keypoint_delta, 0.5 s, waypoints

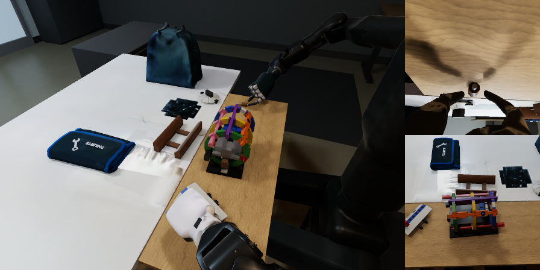R 204 549 896, -70 71 9, -13 0 -99, 27, tips 9 92 176, 9 139 189, -6 89 119, -24 94 123, -44 99 121. L 5 488 318, 21 88 42, -67 -18 72, 28, tips -14 100 176, -12 152 179, 3 103 116, 23 104 115, 41 111 118. Camera 570, 0 63 77, 100 0 0

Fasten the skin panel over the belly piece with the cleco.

R484509501499500503498499494t500501500i500499500r500500500 L500500500503501497497499503t500500500i500500500
